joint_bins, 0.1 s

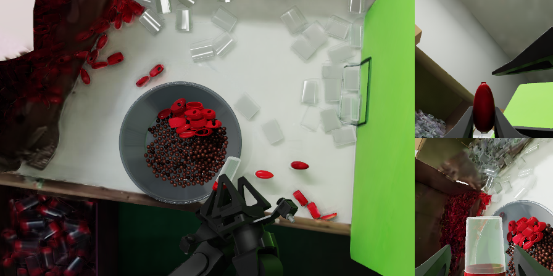R joints -32 -1 26 -111 -38 -62 45, 537 -69 285, 91 25 -33, -10 -63 -77, 56. L joints 31 2 -53 71 57 12 60, 522 -50 251, 73 0 68, -51 -66 55, 18. Camera 563 -22 1298, 6 0 -100, -2 -100 0

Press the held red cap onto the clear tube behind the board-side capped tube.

129 130 129 124 130 125 130 143 130 126 124 129 130 128 128 8
